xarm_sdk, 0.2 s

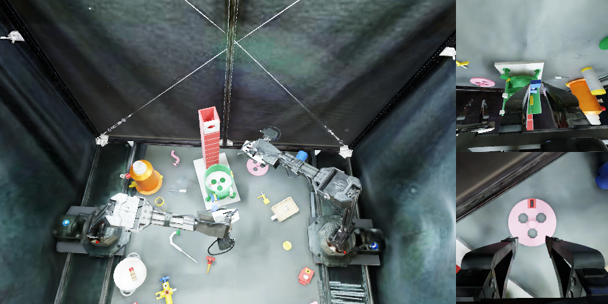R 321 -154 99, 22 -13 -97, -50 -86 0, 34. L 88 24 100, 49 16 -86, -33 94 -1, 23. Camera -207 7 1226, 44 -2 -90, 4 -100 4
right.set_servo_cartesian([321.1, -154.1, 99.1, -180.0, -14.9, -30.3])
right.set_gripper_position(462)
left.set_servo_cartesian([87.6, 24.3, 100.2, -179.2, 30.7, -160.4])
left.set_gripper_position(310)

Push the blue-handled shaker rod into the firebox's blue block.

right.set_servo_cartesian([327.9, -159.0, 103.3, -179.3, -15.3, -31.7])
right.set_gripper_position(473)
left.set_servo_cartesian([88.6, 24.1, 96.2, -179.5, 30.9, -160.4])
left.set_gripper_position(285)
